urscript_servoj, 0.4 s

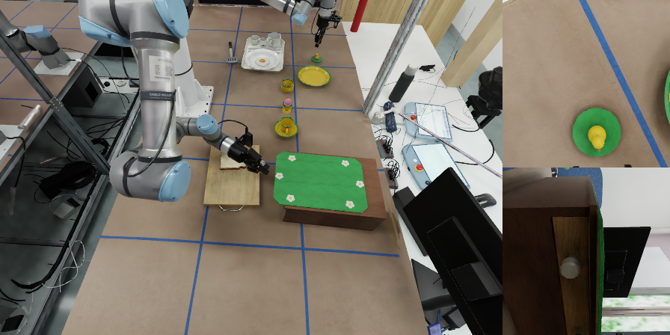R joints 11 -89 108 -139 27 73, 436 -530 135, 83 -56 0, 0 -1 100, 35. L joints -66 -133 -52 -108 -131 -8, 754 465 111, 0 0 -100, -44 -90 0, 46. Camera 400 -1124 1003, -2 57 -82, 100 5 0
servoj([0.1911, -1.5489, 1.8899, -2.4332, 0.4722, 1.2757]) # right
rq_move(154) # right
servoj([-1.1498, -2.3211, -0.9130, -1.8889, -2.2781, -0.1460]) # left
rq_move(122) # left

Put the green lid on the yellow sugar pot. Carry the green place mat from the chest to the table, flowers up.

servoj([0.2202, -1.5605, 1.8819, -2.3671, 0.4631, 1.2229]) # right
rq_move(153) # right
servoj([-1.1343, -2.3473, -0.8351, -1.9515, -2.2716, -0.1645]) # left
rq_move(120) # left
